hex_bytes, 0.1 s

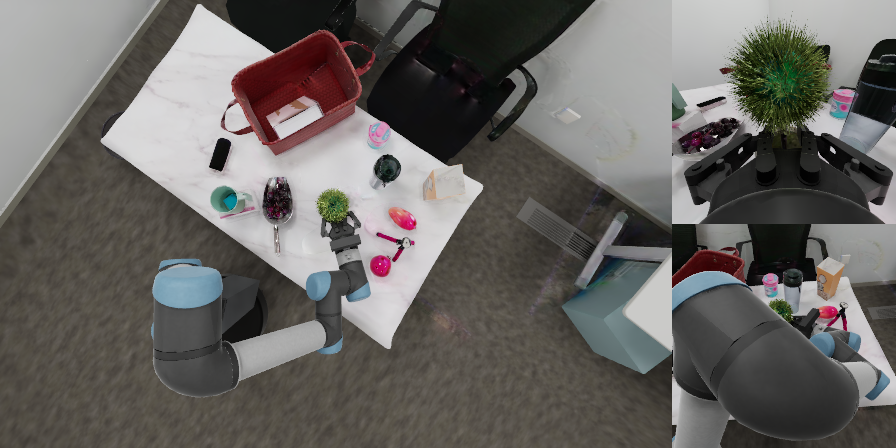R 3 1039 97, -24 31 92, 97 0 26, 36. Camera 1154, 1 100 4, 100 -1 0

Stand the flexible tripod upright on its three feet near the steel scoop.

7EE80579D800800800946
